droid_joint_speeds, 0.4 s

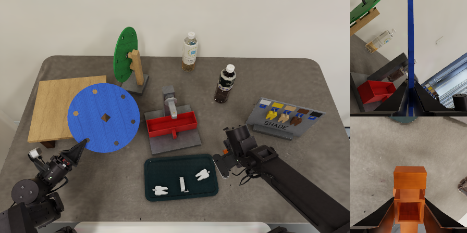R joints 24 79 50 -33 16 -98, 314 -220 101, 49 -8 -87, 78 48 39, 29. L joints 30 79 7 93 67 -75, 281 272 216, 78 -62 11, -42 -39 82, 5. Camera 1 3 873, 50 -1 -87, 0 -100 1

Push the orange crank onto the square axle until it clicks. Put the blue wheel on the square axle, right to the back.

[0.18, -0.29, -0.39, 0.63, 0.27, -0.35, 0.81, -0.45, -0.27, 0.16, -0.51, -0.02, 0.65, 1.00]
